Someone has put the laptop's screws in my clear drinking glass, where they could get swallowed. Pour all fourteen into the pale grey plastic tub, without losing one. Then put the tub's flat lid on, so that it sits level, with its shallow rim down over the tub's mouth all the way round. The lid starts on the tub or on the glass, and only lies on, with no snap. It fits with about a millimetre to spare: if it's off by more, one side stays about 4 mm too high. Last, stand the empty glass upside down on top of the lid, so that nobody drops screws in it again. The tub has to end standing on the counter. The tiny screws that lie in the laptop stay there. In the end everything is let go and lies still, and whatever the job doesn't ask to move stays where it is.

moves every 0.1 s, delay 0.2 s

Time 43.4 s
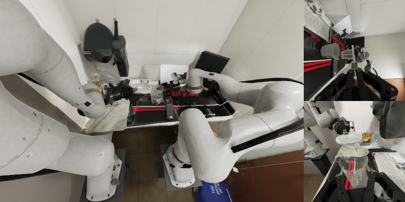C550 R518640390404521482481500598066e627572305 L481622376585511551509401506005e437512282

R501500498492502499490
R501500497484503497490
R501500494482504495490
R500499493482504494490
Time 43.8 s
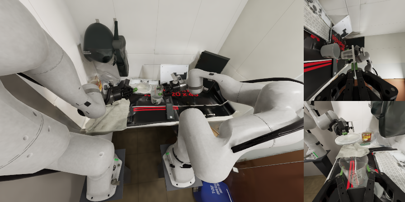C550 R518640390404520482483508598066e627571305 L481622377585511551509401506005e437512282

R500500491482504494490
R501500490482504494490
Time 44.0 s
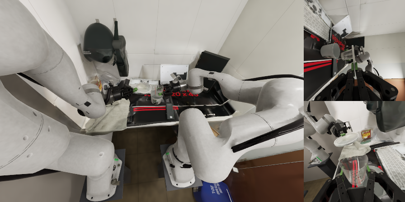C550 R519640389404522482487522597066e625567305 L481622376585511551509401506005e437512282

R502500490483505493490
R502500489483505493490
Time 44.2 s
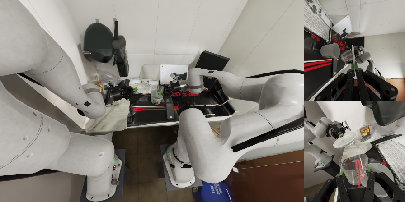C550 R519640387405524482491536593066e624563305 L481622376585511551509401506005e437512282

R501499489483505493490e494483492
R501499490483505494490e495486493
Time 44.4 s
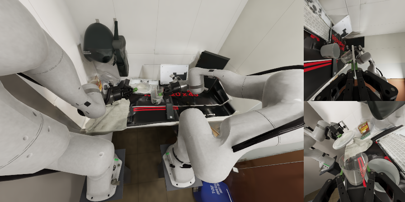C550 R519640385405526482497548588066e622558304 L481622376585511551509401506005e437512282

R501499492483506495490
R502500493482506495490
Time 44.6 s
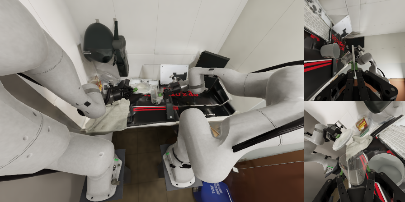C550 R519640382406529482502559581066e620554303 L481622376585511551509401506005e437512282

R500499496482506495490
R499499499482505496490
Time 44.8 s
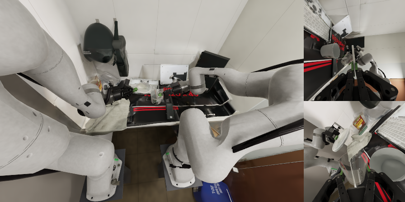C550 R520640380406530482508569572066e619552302 L481622376585511551509401506005e437512282

R497499500482505496490
R497500501482506497490
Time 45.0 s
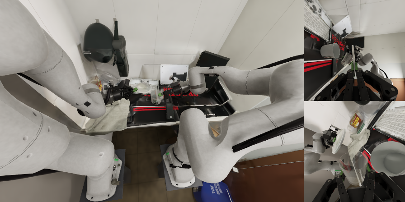C550 R520640380407531482514578561066e617548302 L481622376585511551509401506005e437512282

R497500503483506496490e493494506
R497500503483506497490
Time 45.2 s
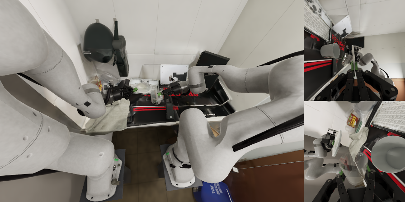C550 R519640380407531482519585550066e615546303 L481622376585511551509401506005e437512282

R497500504482505497490
R497500504482505497490
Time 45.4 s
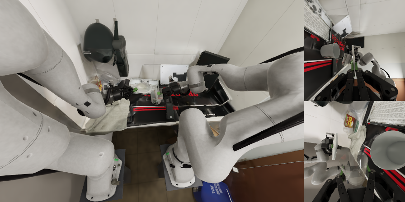C550 R518640380407531483523590537066e614545304 L481622376585511551509401506005e437512282

R498499505482505496490
R498499506482506496490
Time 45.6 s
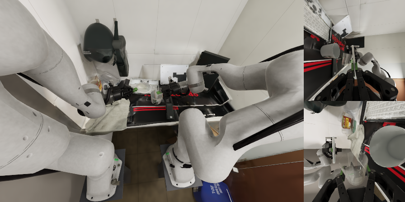C550 R518640381407531482527593524066e613544306 L481622376585511551509401506005e437512282

R498499506482506497490
R497499507482506497490
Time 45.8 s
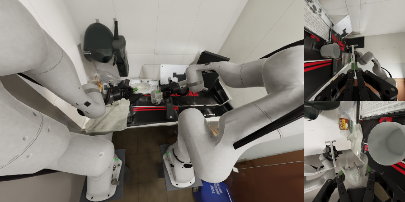C550 R517640382407532482530595509066e610542308 L481622376585511551509401506005e437512282

R498500508482505497490
R499500508482505496490e495500509
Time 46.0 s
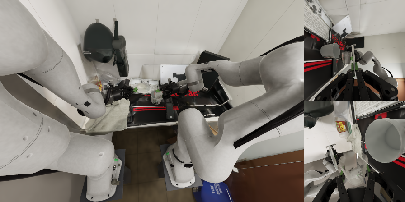C550 R517640383407531482533594495066e608541309 L481622376585511551509401506005e437512282

R499499509482505497490e497501508
R499499509482506497490
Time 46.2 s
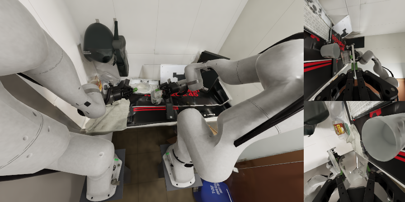C550 R516640384407532482535592481066e607540311 L481622376585511551509401506005e437512282

R499500509482506497490
R499500509482505497490
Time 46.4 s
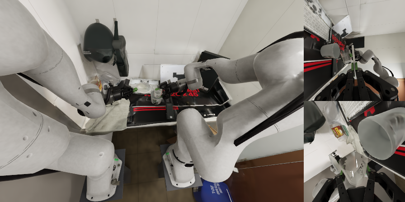C550 R516640386407532482536587467066e606540312 L481622376585511551509401506005e437512282

R498498510482505498490 L500507500
R498498511482505499490 L500514500
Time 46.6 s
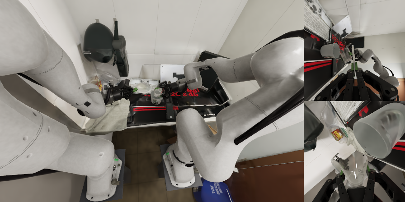C550 R516640388407531482536581454066e605540314 L481622376585511551509401506005e437512282

R499498510483505500490 L500527500
R499497509483504502490 L500534502
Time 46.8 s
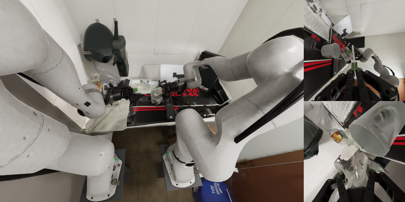C550 R515639389407530482535573442066e603539316 L481623376585511551509401506005e437512284

R500497507489503503490e507511505 L500527503
R500496506490502503490e509513505 L500525503
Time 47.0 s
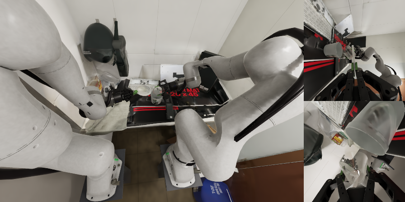C550 R515639391406528481533565432066e603540318 L481629376585511551510401506005e438514290

R500495505487502503490 L499527502
R500494505488501503490 L500531501
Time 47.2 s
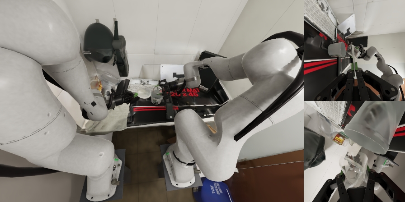C550 R515638393405525481530560426066e604542319 L481635376585511551509401506005e439516299

R500494507487502504490 L500529503
R499492507483503505490 L500525503
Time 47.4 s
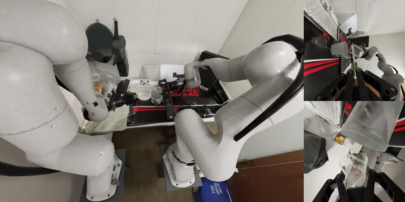C550 R515637393404521481528553420066e605544320 L481641376585511551510401506005e440519306

R499489507481502506490 L508518506500499499495
R499490507481501506490 L517510512501499498495
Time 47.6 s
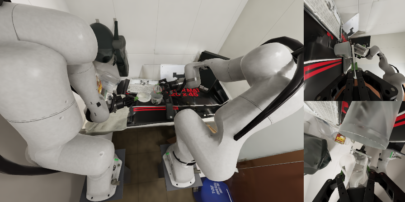C550 R514636395403516481525544414066e606546321 L481646376585511551510401506005e441523313

R499491507482501504490 L528501518501500498495
R499492506483500503490 L530501519501500498495
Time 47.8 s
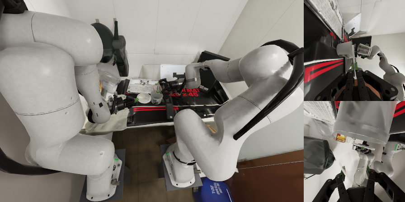C550 R514634396402510481522533408066e606548322 L483650377585510551509401506005e442526317

R500494504489500502490e503507503 L521502515
R499496505490500501490e503507503 L521503514501499499495
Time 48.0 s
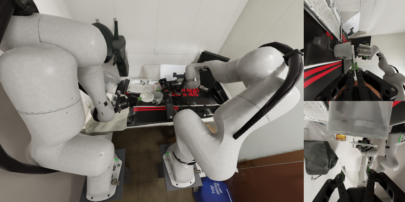C550 R514632397402505480520520404066e607549324 L489649381586509551507400505005e445527319

R499499505488500499490 L521501515501499498495
R500498505488500499490 L525501516
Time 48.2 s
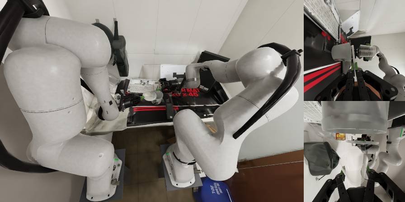C550 R514631398402502480520513403066e607550325 L493650383586508551506400505005e447528320

R500498504493499500490 L514503510
L508502507
